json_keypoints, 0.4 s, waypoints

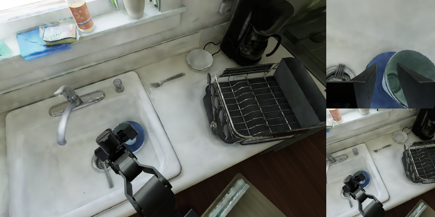R 501 -31 -37, 72 -22 -66, -10 -97 21, 30. Camera 150 -1 750, 34 -32 -88, -68 -73 0
{"arm": {"points": [414.2, -4.5, 41.6, 503.4, -6.5, -42.4, 498.2, -55.5, -31.7]}}

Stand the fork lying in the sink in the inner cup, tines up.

{"arm": {"points": [403.4, 1.2, 74.2, 493.4, 1.3, -9.8, 487.5, -51.8, 1.6]}}
